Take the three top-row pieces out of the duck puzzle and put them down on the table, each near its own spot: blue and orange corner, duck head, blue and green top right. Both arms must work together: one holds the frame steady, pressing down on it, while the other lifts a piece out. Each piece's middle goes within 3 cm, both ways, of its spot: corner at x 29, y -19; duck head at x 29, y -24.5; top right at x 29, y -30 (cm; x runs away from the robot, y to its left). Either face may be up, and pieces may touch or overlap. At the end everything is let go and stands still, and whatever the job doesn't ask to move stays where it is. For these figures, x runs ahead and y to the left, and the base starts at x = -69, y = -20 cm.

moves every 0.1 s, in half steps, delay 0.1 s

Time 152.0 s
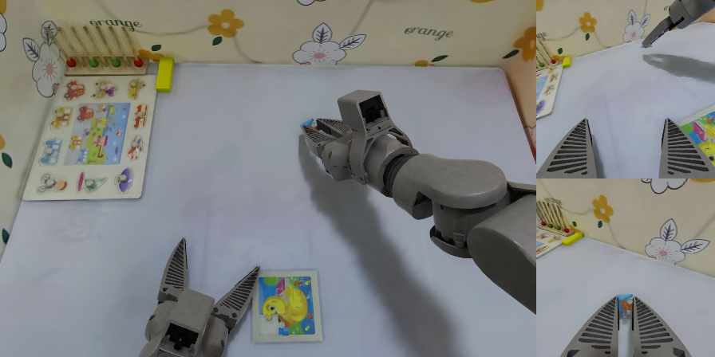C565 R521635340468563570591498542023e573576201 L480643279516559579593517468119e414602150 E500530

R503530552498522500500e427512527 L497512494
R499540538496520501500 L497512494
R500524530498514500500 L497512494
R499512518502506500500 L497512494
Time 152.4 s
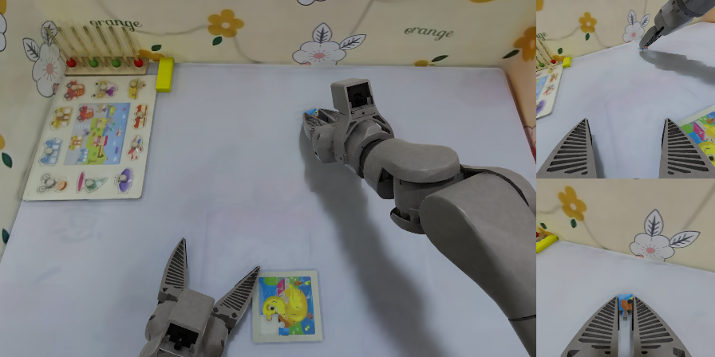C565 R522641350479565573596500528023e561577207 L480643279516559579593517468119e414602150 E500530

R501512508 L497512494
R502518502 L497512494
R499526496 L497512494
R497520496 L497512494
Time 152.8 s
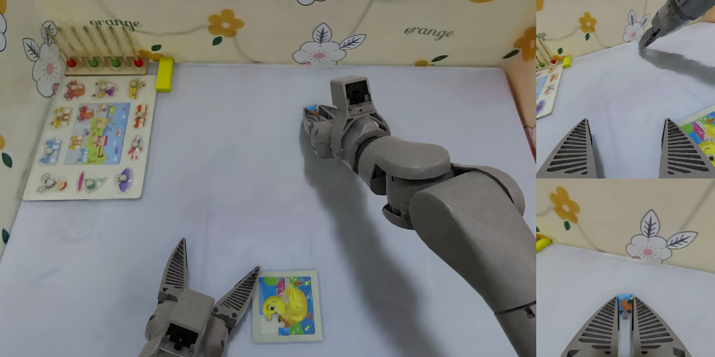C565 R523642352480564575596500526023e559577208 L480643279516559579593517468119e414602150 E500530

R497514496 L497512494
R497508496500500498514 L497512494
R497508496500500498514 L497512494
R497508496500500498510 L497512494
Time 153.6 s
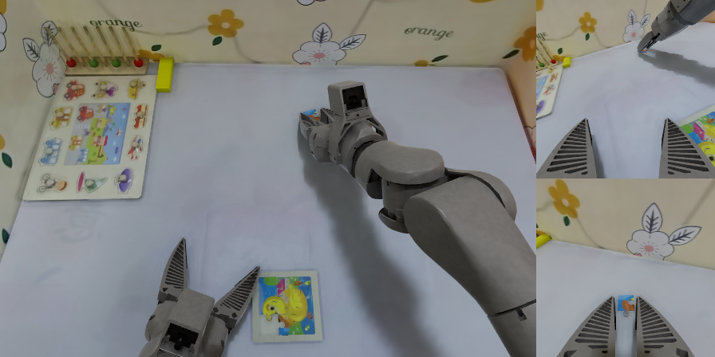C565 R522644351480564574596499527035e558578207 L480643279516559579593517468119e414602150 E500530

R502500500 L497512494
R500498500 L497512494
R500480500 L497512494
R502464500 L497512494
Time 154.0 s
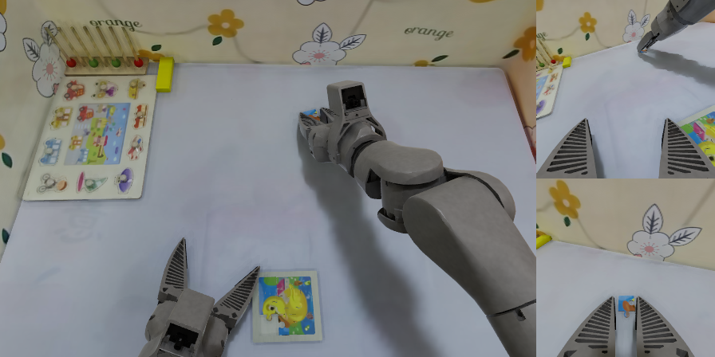C565 R522643351480564574596498527035e558578207 L480643279516559579593517468119e414602150 E500530

R504472501 L497512494
R504488501 L497512494
R502498500 L497512494
L497512494
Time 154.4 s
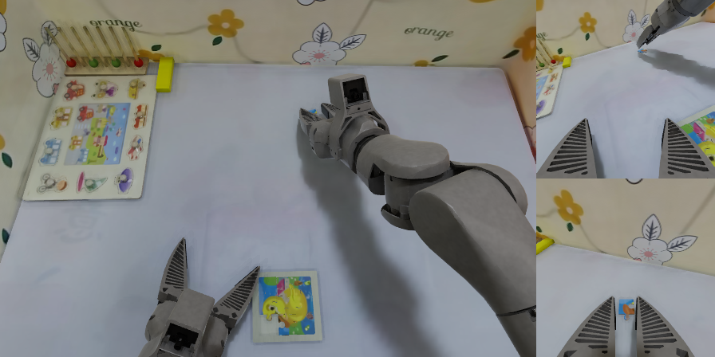C565 R522639351480564575596499527035e560577207 L480643279516559579593517468119e414602150 E500530

L497512494
L497512494
L497512494
L497512494
L497512494
L497512494
L497512494
L497512494
L497512494
R494488475498488500492 L497512494
R486478445498476500492 L497512494
R492482445500476500495 L497512494
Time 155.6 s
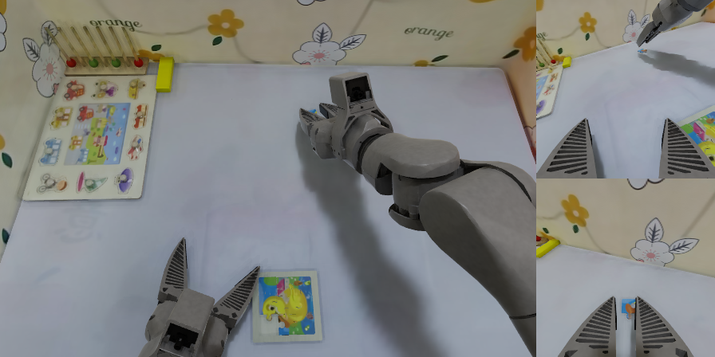C565 R521636348476564573595499532029e563577206 L480643279516559579593517468119e414602150 E500530

R491496437500476498500 L497512494
R486502427498472498500 L497512494
R488504433498474498500 L497512494
R493504434500476498500 L497512494
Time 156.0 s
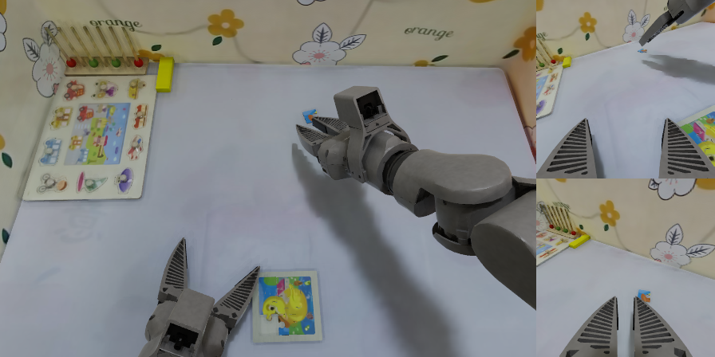C565 R517632336463564568588500548027e575576200 L480643279516559579593517468119e414602150 E500530

R488502429500474498500 L497512494
R489502437500476498500 L497512494
R489502437500476500500e530500469 L497512494
R486502429500472500500e532500467 L497512494
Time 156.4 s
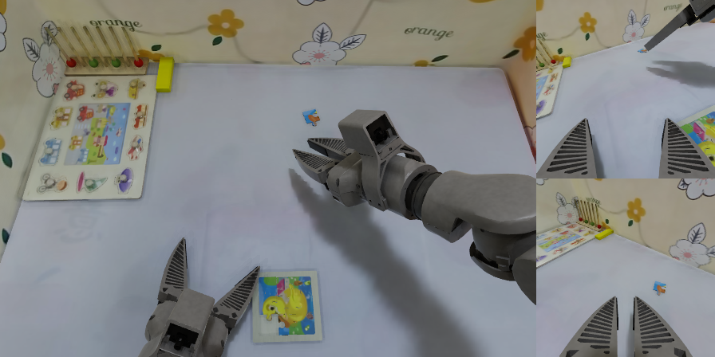C565 R515631323452564560578499563027e584575194 L480643279516559579593517468119e414602150 E500530

R487506435500476500500 L497512494
R487504437500476498500 L497512494
R484506428500472498500 L497512494
R487502437500476500500 L497512494
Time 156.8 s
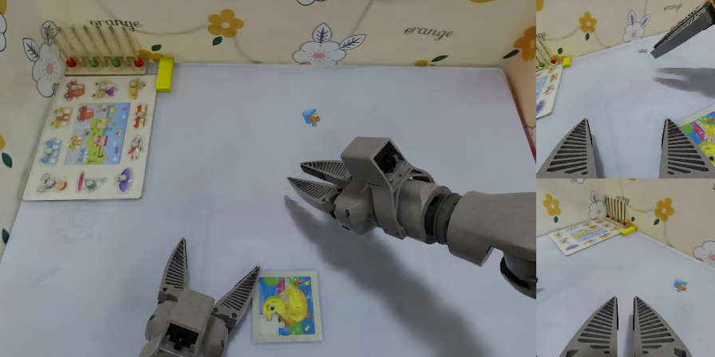C565 R511631310442564550565500576027e590573189 L480643279516559579593517468119e414602150 E500530

R487502437500476500500 L497512494
R484504428500472500500 L497512494
R487504435500474500500 L497512494
R487506437500476498500 L497512494
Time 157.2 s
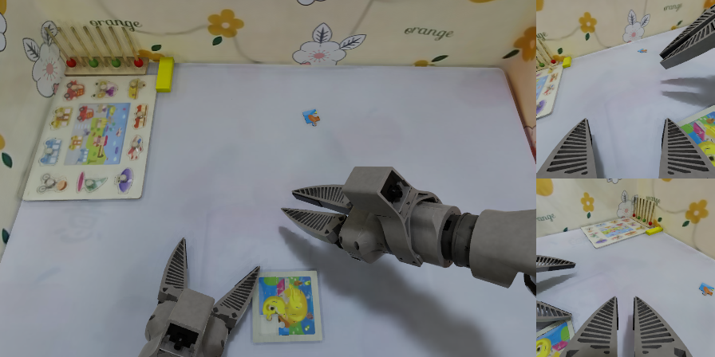C565 R508630297434564539551500586027e594571185 L480643279516559579593517468119e414602150 E500530

R482508430502472498500 L497512494
R483504438502474500500e506504483 L497512494
R485506436500476500500e504506485 L497512494
R481514424498472500500 L497512494
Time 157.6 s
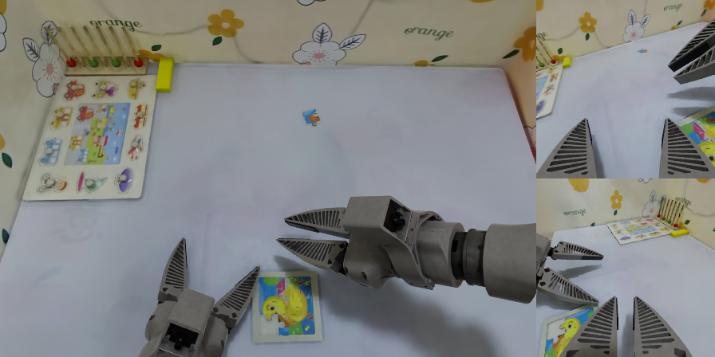C565 R505630284428564528535499594027e597570182 L480643279516559579593517468119e414602150 E500530

R484514432500474500500 L497512494
R485516436500474500500 L497512494
R484520430500472500500 L497512494
R485518436500476500500 L497512494
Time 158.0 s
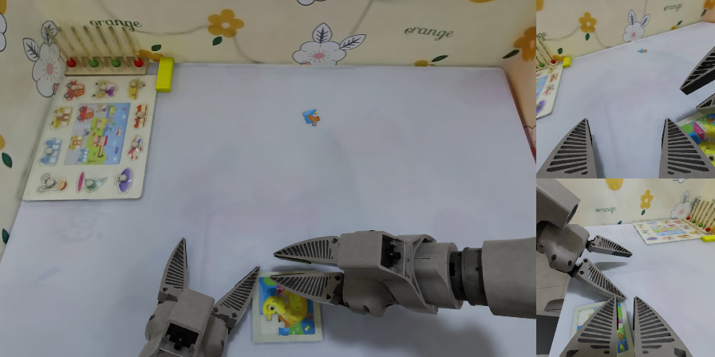C565 R501632271424564514517499598027e597570180 L480643279516559579593517468119e414602150 E500530

R489524449500480500500 L497512494
R490530457498482498500 L497512494
R491528465498484498500 L497512494
R490522473500486500500 L497512494
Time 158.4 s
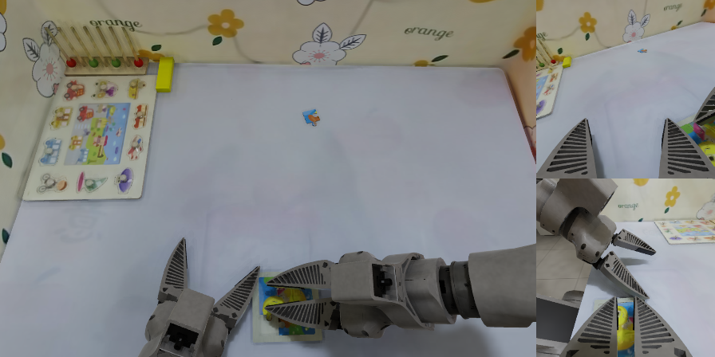C565 R499636262423564504504499600027e597571180 L480643279516559579593517468119e414602150 E500530

R493518479500488500500 L497512494
R495516480500490500500 L497512494
R496512484500492500500 L497512494
R496512486 L497512494
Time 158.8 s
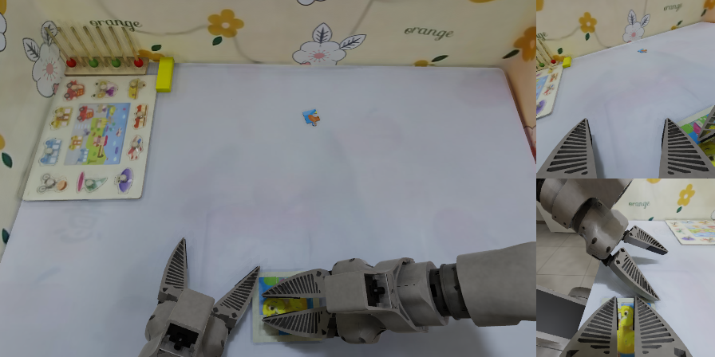C565 R498638258423564499498499600027e595572181 L480643279516559579593517468119e414602150 E500530

R499514490 L497512494
R499518494 L497512494
R499520494 L497512494
R499520492 L497512494
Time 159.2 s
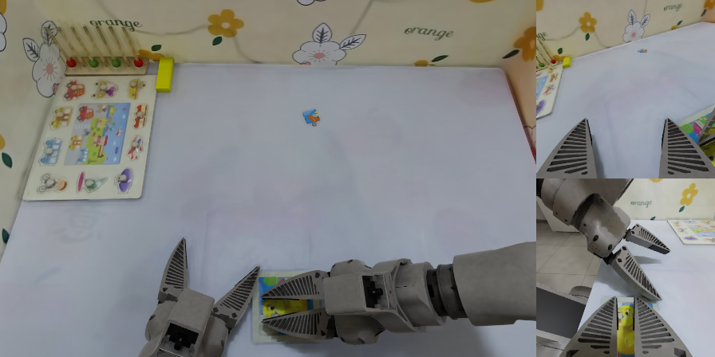C565 R498640258423564498497499600027e595573181 L480643279516559579593517468119e414602150 E500530

R499514492 L497512494
R499510492 L497512494
R499510494 L497512494
R499510494 L497512494
R499510494 L497512494
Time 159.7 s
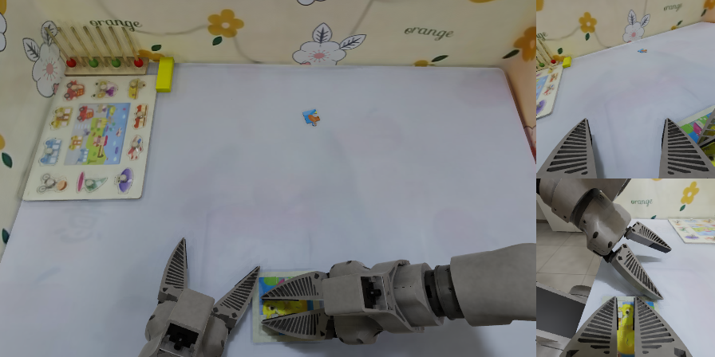C565 R498641258423564498496499600027e595573181 L480643279516559579593517468119e414602150 E500530

R499506494 L497512494
R501504496 L497512494
L497512494
L497512494
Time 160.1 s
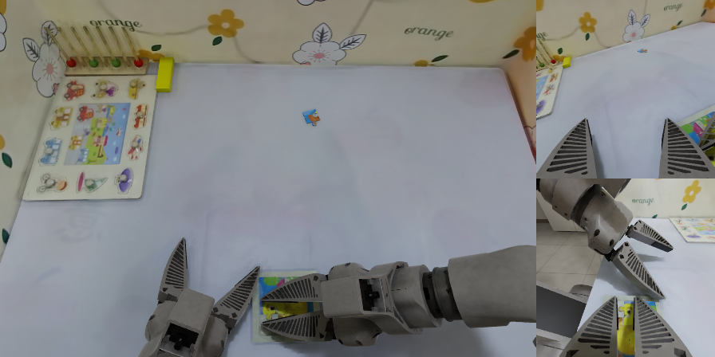C565 R498642257423564497496499600027e594573181 L480643279516559579593517468119e414602150 E500530

L497512494
L497512494
L497512494
L497512494
R500504500 L497512494
R498508502 L497512494
R498510502 L497512494
R496510501 L497512494
R497506496 L497512494
R499504492 L497512494
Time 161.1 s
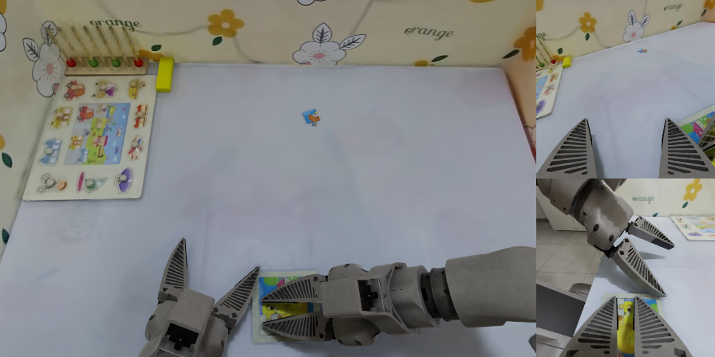C565 R497643257423564497496499600027e594574181 L480643279516559579593517468119e414602150 E500530

R501502490 L497512494
R501502490 L497512494
R501502492 L497512494
R501502492 L497512494
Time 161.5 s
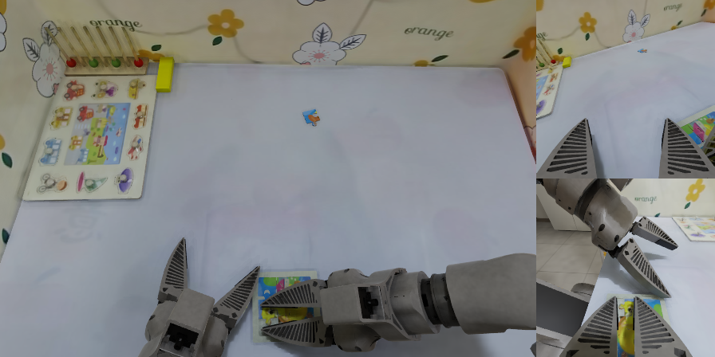C565 R497643255423564497495499600027e595573180 L480643279516559579593517468119e414602150 E500530

R501500494e510488499 L497512494
R499496494e510488501 L497512494
R501492496 L497512494
R500490498 L497512494
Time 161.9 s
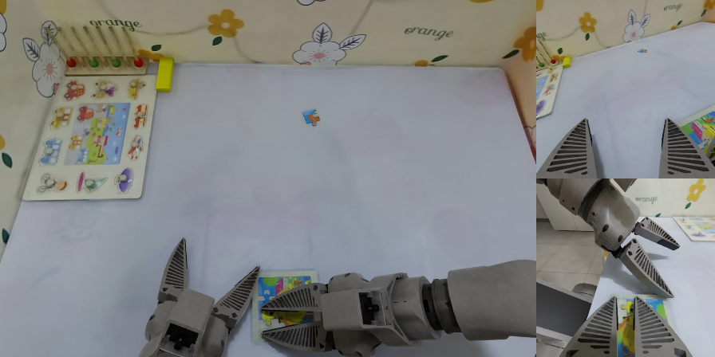C565 R498643254423564497495499600027e596572179 L480643279516559579593517468119e414602150 E500530

R503490510 L497512494
R505490520 L497512494
R505492521 L497512494
R501494520 L497512494
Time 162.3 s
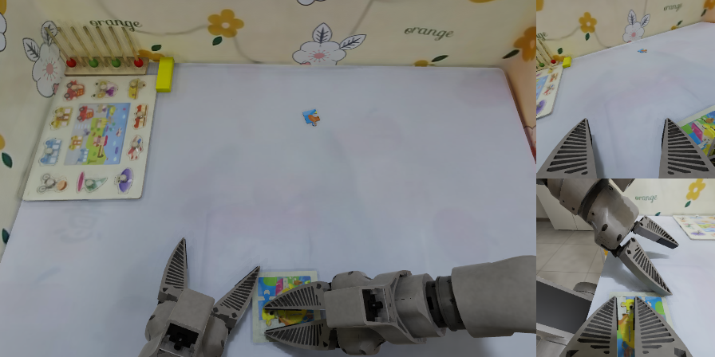C565 R499643255424565497496500600027e596572180 L480643279516559579593517468119e414602150 E500530

R501496518 L497512494
R500496516 L497512494
R500496516 L497512494
R497500510 L497512494
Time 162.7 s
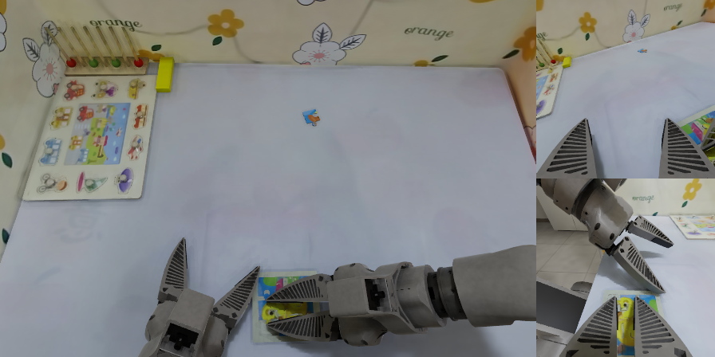C565 R500643257424564497496500600027e595572181 L480643279516559579593517468119e414602150 E500530

R497502507 L497512494
R499500504 L497512494
R499500504e503492506 L497512494
L497512494
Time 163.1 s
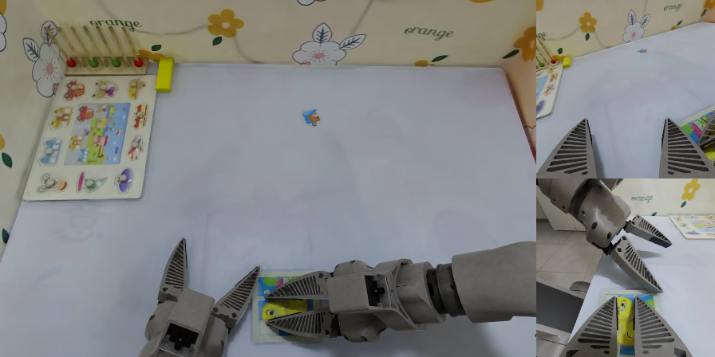C565 R499644257423564497495500600027e595572182 L480643279516559579593517468119e414602150 E500530

R499494508 L497512494
R501496506 L497512494
R501496506 L497512494
L497512494
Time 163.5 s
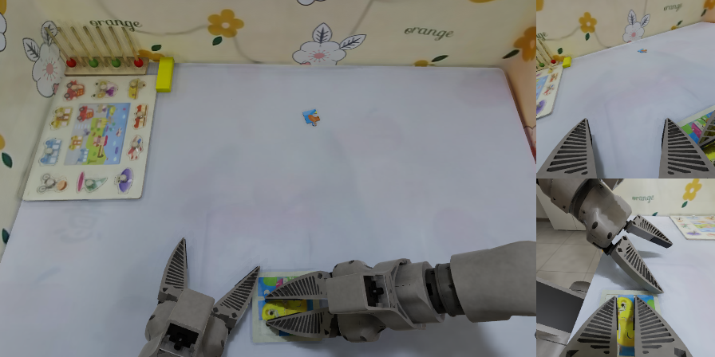C565 R499643258423564497495499600027e595572182 L480643279516559579593517468119e414602150 E500530

L497512494
L497512494
L497512494
L497512494
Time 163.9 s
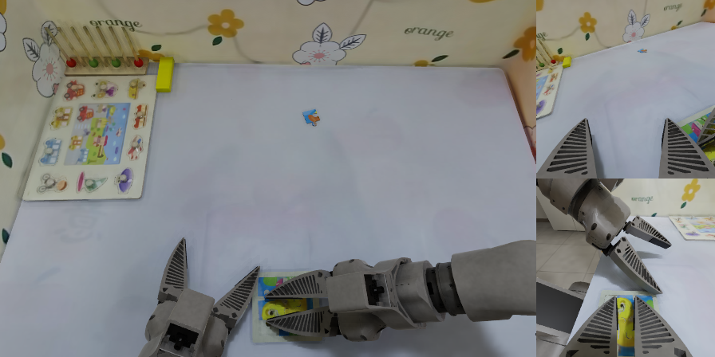C565 R499643258423564497496499600027e595572183 L480643279516559579593517468119e414602150 E500530

L497512494
L497512494
R498504498 L497512494
R498506498 L497512494
R498508498 L497512494
R500510498 L497512494
R498508498 L497512494
R497506496 L497512494
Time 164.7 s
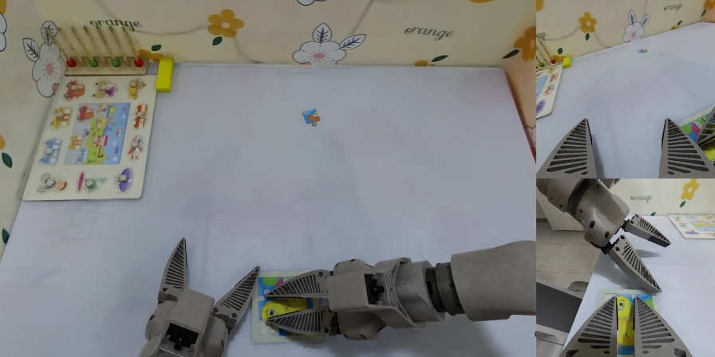C565 R500644259423564498496499600027e595572183 L480643279516559579593517468119e414602150 E500530

R497504496500500500495 L497512494
R497504496500500500495 L497512494
R498504498500498500493 L497512494
R500504500 L497512494
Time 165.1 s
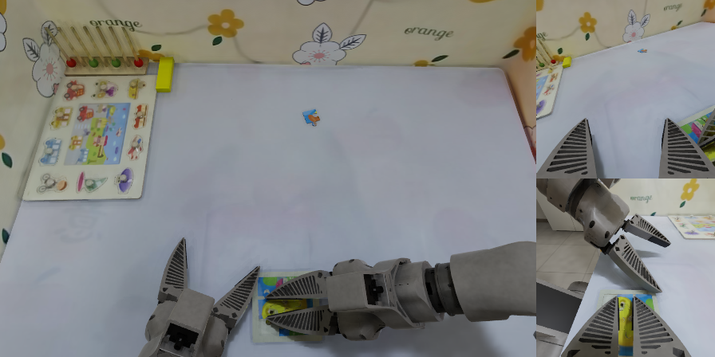C565 R499644259423564498496499600022e595572183 L480643279516559579593517468119e414602150 E500530

R500504500 L497512494
R500504498 L497512494
R500504498500500498507 L497512494
R500504498 L497512494
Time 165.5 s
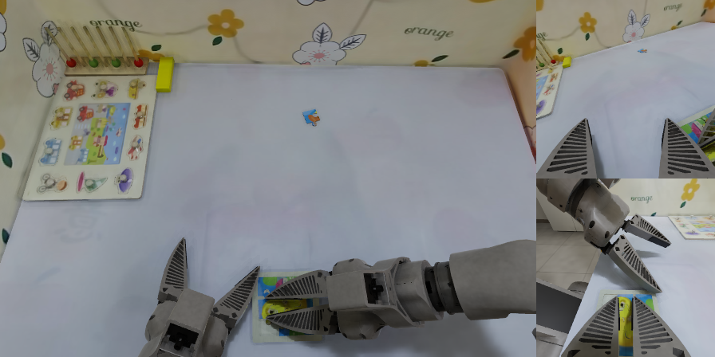C565 R499644259423564497496499600021e595572183 L480643279516559579593517468119e414602150 E500530

R500504498 L497512494
R500504498 L497512494
R500504500 L497512494
R500504500 L497512494
R500504498 L497512494
R500504498 L497512494
R500504500 L497512494
R500504500 L497512494
R500504498 L497512494
R500504498 L497512494
R500504500 L497512494
R500500500 L497512494
R500498500 L497512494
R500494500 L497512494
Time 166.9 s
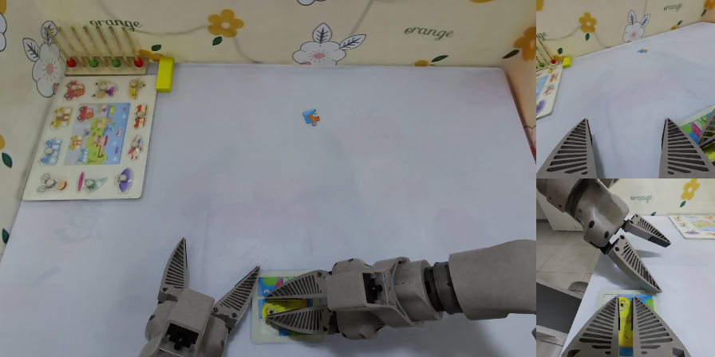C565 R499644259423564497496500600021e595572183 L480643279516559579593517468119e414602150 E500530

R500490500 L497512494
R500480500 L497512494
R500472500 L497512494
R500476502 L497512494
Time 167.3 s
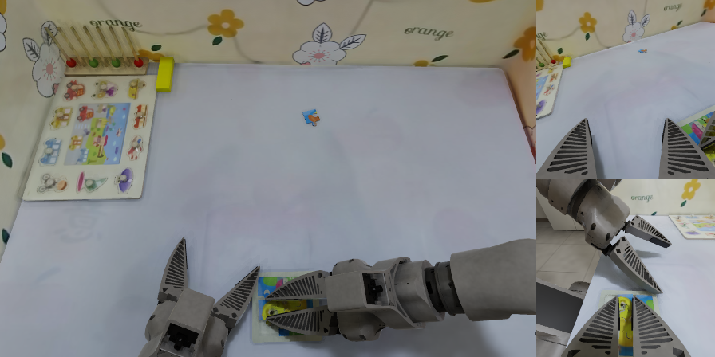C565 R499642258424565497496500600021e595571183 L480643279516559579593517468119e414602150 E500530

R500488502 L497512494
R498492500 L497512494
R498492500 L497512494
R498492502 L497510494
R498494502 L497512494
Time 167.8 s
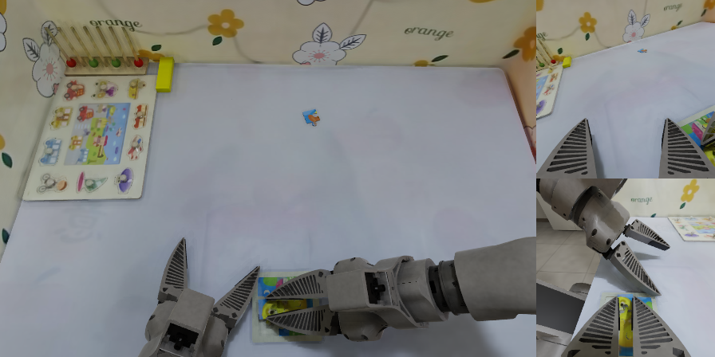C565 R499640259424565497496499600021e596570183 L480643279516559579593517468119e414602150 E500530

L497512494
L497512494
L497512494
L497512494
L497512494
L497512494
L497512494
R512478531500516502500 L497512494
R525456559500530502500 L497512494
R536470568500532498500 L497512494
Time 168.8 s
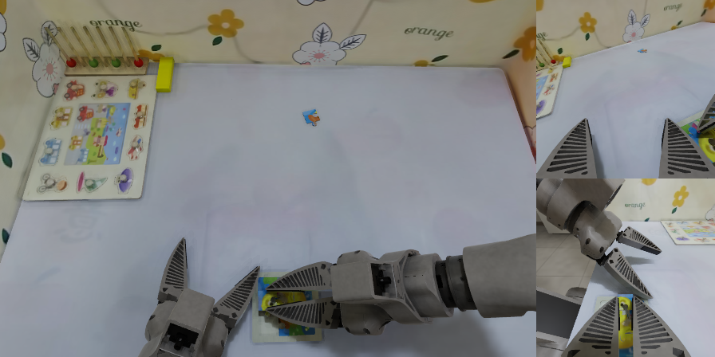C565 R500636263423563503503499600021e597569182 L480643279516559579593517468119e414602150 E500530

R536488566500530498500 L497512494
R529494559500526498500 L497512494
R528496557500526498500 L497512494
R529498562500526498500 L497512494
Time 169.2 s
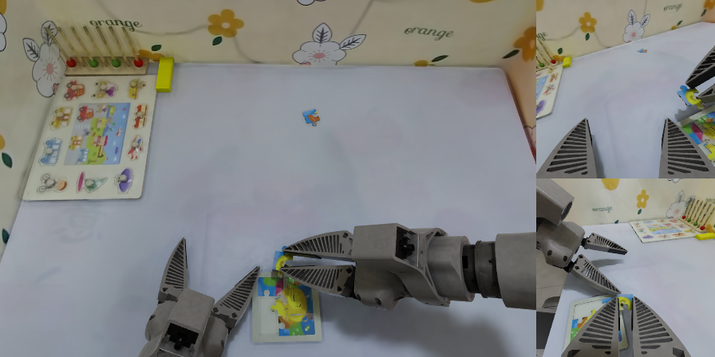C565 R506632277425564518523499597021e599567181 L480643279516559579593517468119e414602150 E500530

R528502557500524498500e492512501 L497512494
R529504559498524500500e488516504 L497512494
R528514557496526501500 L497512494
R526510557498526500500 L497512494
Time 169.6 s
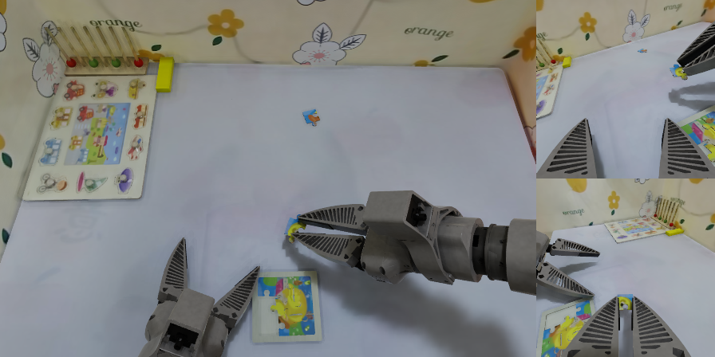C565 R512630289430564531540499592021e598568182 L480643279516559579593517468119e414602150 E500530

R527508559500526498500 L497512494
R529510562500528498500 L497512494
R526510557498524500500 L497512494
R524512557498524500500 L497512494
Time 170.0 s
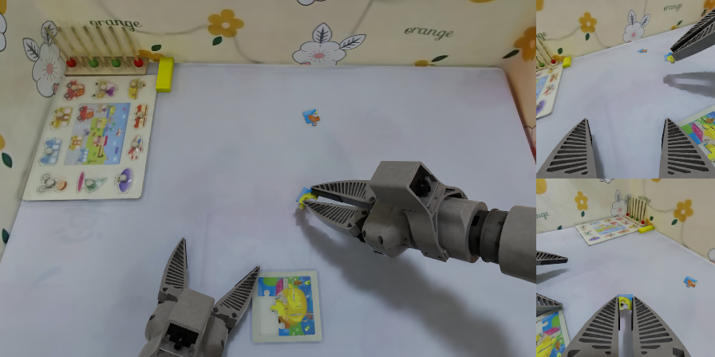C565 R517630302437564544556499583021e596570184 L480643279516559579593517468119e414602150 E500530

R528510567500528500500 L497512494
R524510557500524500500 L497512494
R526514555498524498500 L497512494
R529514562498528498500e461526524 L497512494
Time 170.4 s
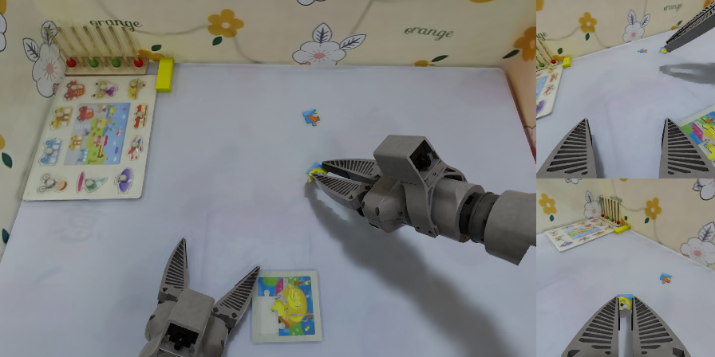C565 R523632316446564555571499570021e591573188 L480643279516559579593517468119e414602150 E500530

R525510559500524500500e461526522 L497512494
R520526552498524500500 L497512494
R529524561498526498500 L497512494
R522518555498524500500 L497512494
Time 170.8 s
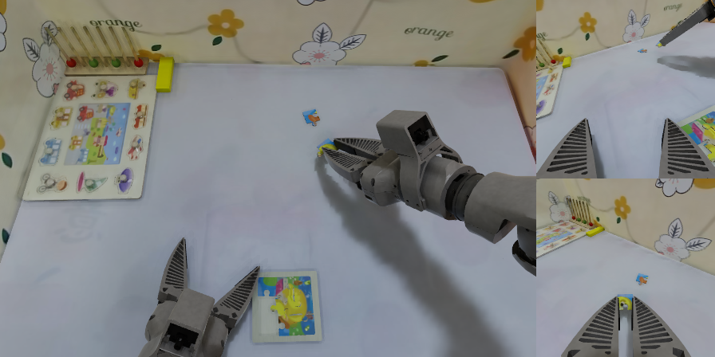C565 R528633327456564563581499558021e584576192 L480643279516559579593517468119e414602150 E500530

R522514557500524500500 L497512494
R525518563500526500500 L497512494
R522516557498524500500 L497512494
R520522554498524500500 L497512494
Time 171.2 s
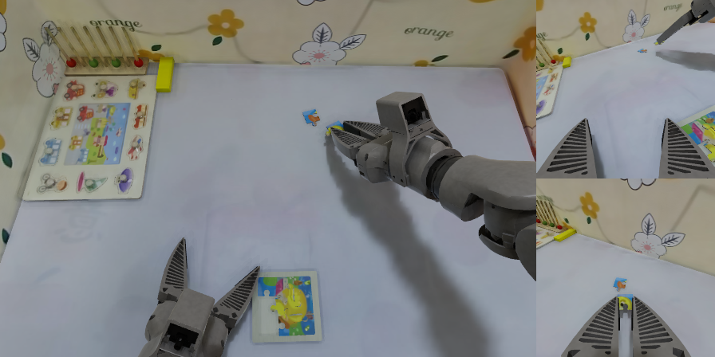C565 R534636339468564570590499543021e576578198 L480643279516559579593517468119e414602150 E500530

R520526552500524500500 L497512494
R514528544500522500500 L497512494
R509516533502514500500 L497512494
R505512518502506500500 L497512494
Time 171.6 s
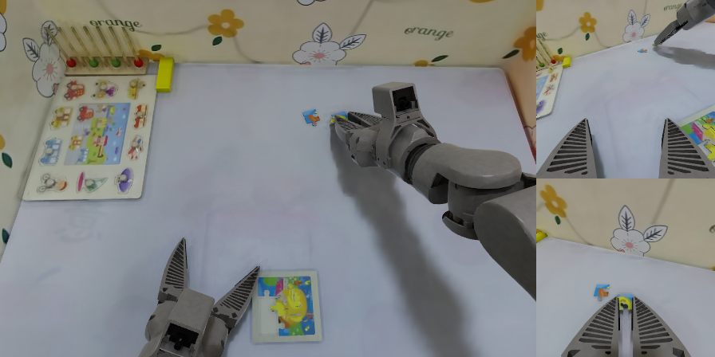C565 R537641348478565573596500529021e567579203 L480643279516559579593517468119e414602150 E500530

R507512509 L497512494
R507516503 L497512494
R502518502 L497512494
R500514500e488506500 L497512494
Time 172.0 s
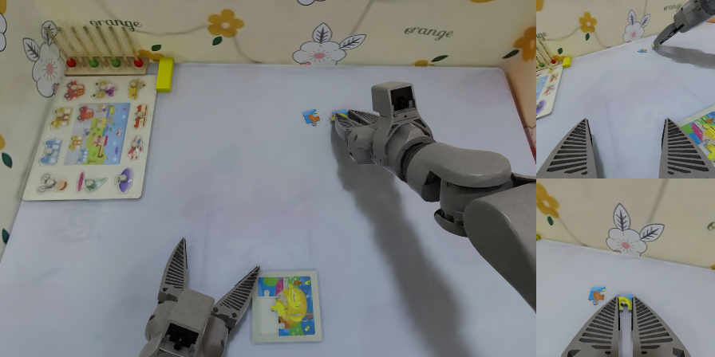C565 R538642350479564574596500527021e565579204 L480643279516559579593517468119e414602150 E500530

R502510500 L497512494
R499510496498500498515 L497512494
R503512495498500498515 L497512494
R506508497500500498510 L497512494
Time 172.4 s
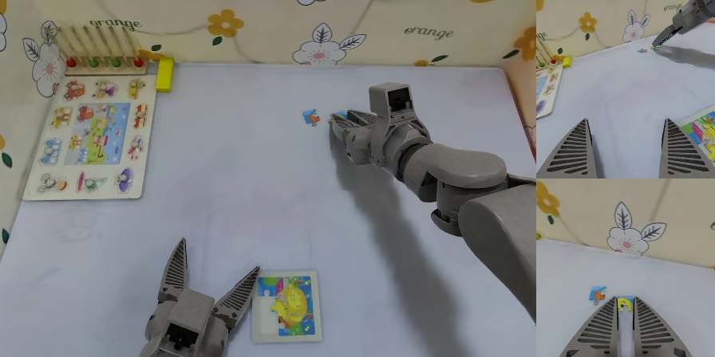C565 R537643350479564574596500527033e563579204 L480643279516559579593517468119e414602150 E500530

R506506499 L497512494
R504504499 L497512494
L497512494
L497512494
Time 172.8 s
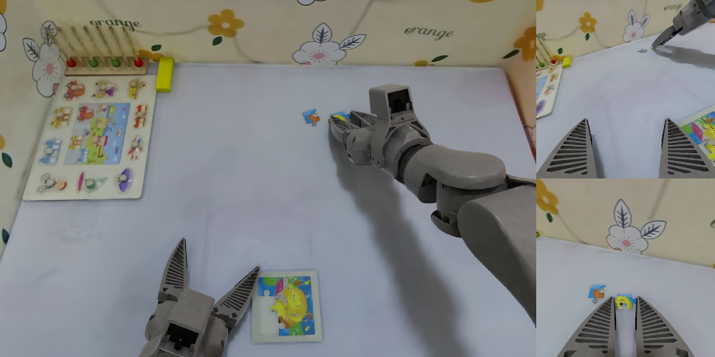C565 R538644349480564574596500527035e563579204 L480643279516559579593517468119e414602150 E500530

R500500500 L497512494
R500498500 L497512494
R500480500 L497512494
R500464500 L497512494
R502474500 L497512494
R500490500 L497512494
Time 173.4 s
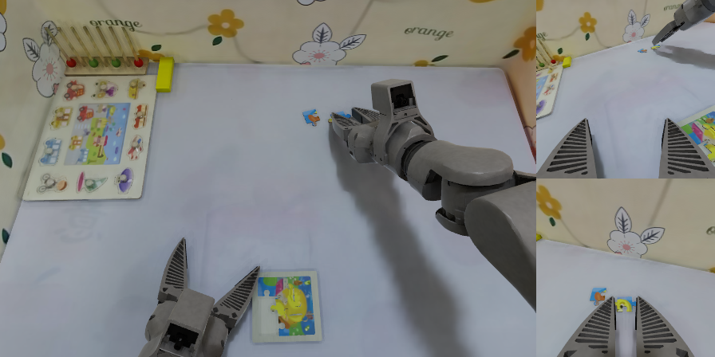C565 R538640349480564574596499527035e564579204 L480643279516559579593517468119e414602150 E500530

R502498500 L497512494
L497512494
L497512494
L497512494
L497512494
L497512494
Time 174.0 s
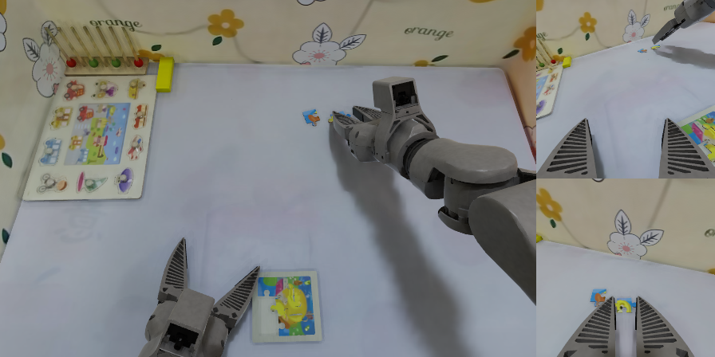C565 R538639349480564574596499527035e566579203 L480643279516559579593517468119e414602150 E500530

L497512494
L497512494
L497512494
L497512494
L497512494
R488490475500488500492 L497512494
R477478449500476500492 L497512494
R480488448498476498500 L497512494
R480498442498476498500 L497512494
R473496435498472498500 L497512494
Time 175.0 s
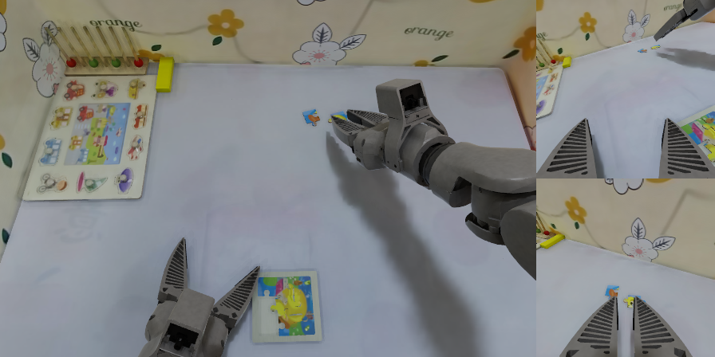C565 R534634342469563571592499540026e573578200 L480643279516559579593517468119e414602150 E500530

R479502440498476498500 L497512494
R482502442500476498500 L497512494
R474502433500472500500 L497512494
R478502443500476500500 L497512494
